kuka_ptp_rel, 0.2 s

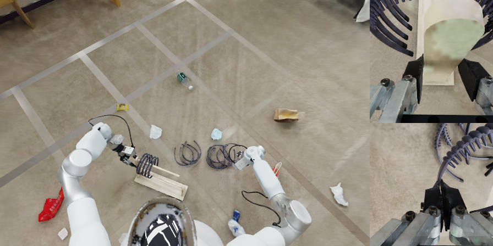R joints -22 43 -27 66 -48 20 -49, 530 -385 101, 25 1 -97, 74 65 20, 2. L joints -14 -60 101 -35 -62 -34 74, 456 232 164, -33 -56 -76, -93 33 16, 38. Camera 57 -30 1510, 45 0 -89, 3 -100 2

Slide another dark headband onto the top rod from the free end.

R: PTP_REL {A1 -0.61, A2 -0.50, A3 0.61, A4 0.82, A5 0.13, A6 -0.33, A7 0.34}
R: GRIP(0.0)
L: GRIP(0.0)
